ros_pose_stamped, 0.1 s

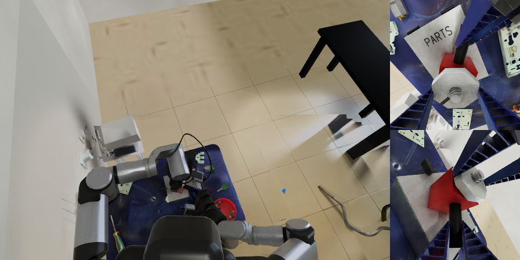R 349 -28 131, 69 59 -42, 66 -27 71, 20. L 376 32 171, 0 0 -100, -99 17 0, 68. Camera 73 -40 1272, 46 0 -89, 1 -100 1
right_pose: {position: {x: 0.3488, y: -0.0282, z: 0.1306}, orientation: {x: 0.589, y: 0.603, z: 0.536, w: 0.051}}
right_gripper: {position: 0.0201}
left_pose: {position: {x: 0.3762, y: 0.0315, z: 0.1709}, orientation: {x: -0.646, y: 0.763, z: 0.000, w: 0.000}}
left_gripper: {position: 0.0679}

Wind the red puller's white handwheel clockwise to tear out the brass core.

right_pose: {position: {x: 0.3489, y: -0.0284, z: 0.1305}, orientation: {x: 0.589, y: 0.603, z: 0.536, w: 0.051}}
right_gripper: {position: 0.0000}
left_pose: {position: {x: 0.3762, y: 0.0315, z: 0.1709}, orientation: {x: -0.645, y: 0.764, z: 0.001, w: 0.000}}
left_gripper: {position: 0.0327}
